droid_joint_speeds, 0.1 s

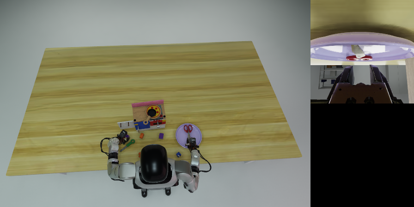R joints 20 -18 -10 4 15 7 20, 244 -258 47, 87 3 -50, -3 100 0, 23. L joints -7 34 -4 17 2 25 -48, 284 204 33, 51 -40 -76, 62 79 -1, 40. Camera -110 -7 1299, 46 -1 -89, -4 -100 -1

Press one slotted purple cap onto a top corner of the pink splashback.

[0.00, 0.00, 0.00, 0.00, 0.00, 0.00, 0.00, 0.71, 0.01, 0.02, 0.01, -0.01, -0.01, 0.00, -0.01, 0.51]
